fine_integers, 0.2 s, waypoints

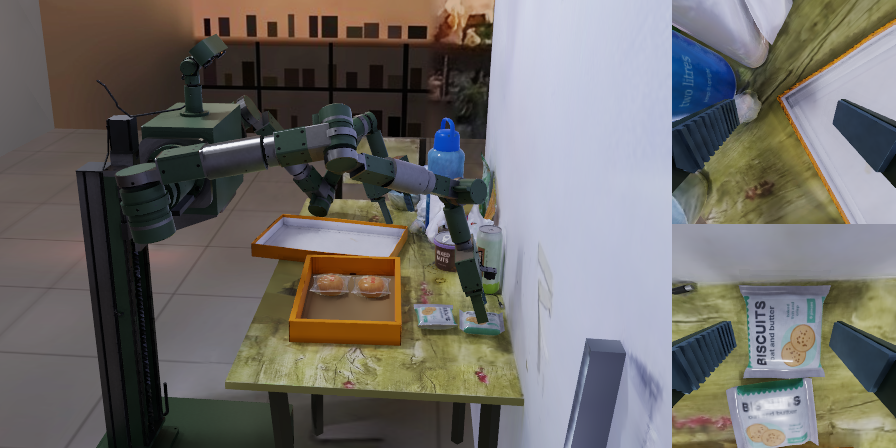R 675 -155 51, 30 -2 -95, -4 -100 1, 86. L 477 389 80, 33 -4 -94, -65 -73 -20, 86. Camera 516 -1777 835, -10 93 -34, 99 10 0
67520,-15478,5129,30898,-572,4819,8600,47657,38900,8001,-28026,11040,-4945,8591

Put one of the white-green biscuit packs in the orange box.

68115,-15687,3462,30937,-588,4899,8600,47664,38910,7984,-28027,11022,-4936,8591
